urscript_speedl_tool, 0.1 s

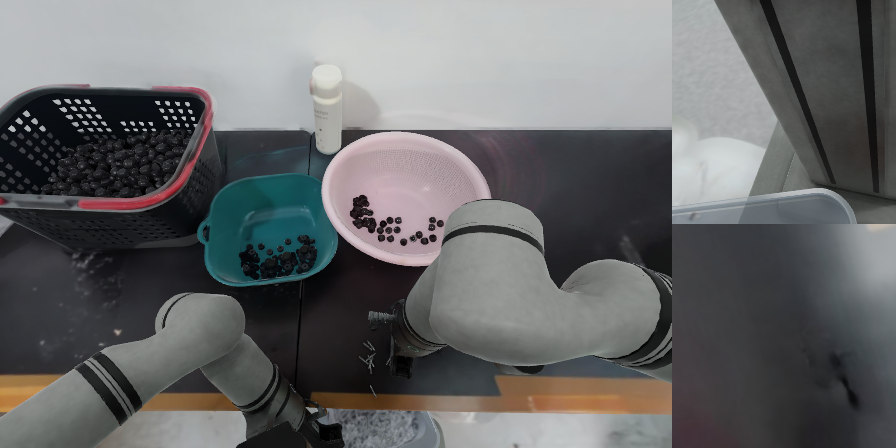R 92 491 72, 0 100 0, -14 0 -99, 0. L -8 561 -78, 42 79 -45, -90 29 -33, 3. Camera 499, 0 85 53, 100 0 0

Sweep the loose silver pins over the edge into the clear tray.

speedl(in_tool([-0.004, 0.097, -0.001, -0.01, -0.01, -0.14]), a=5) # right
rq_move(255) # right
speedl(in_tool([0.000, 0.000, 0.000, 0.00, 0.00, 0.00]), a=5) # left
rq_move(255) # left
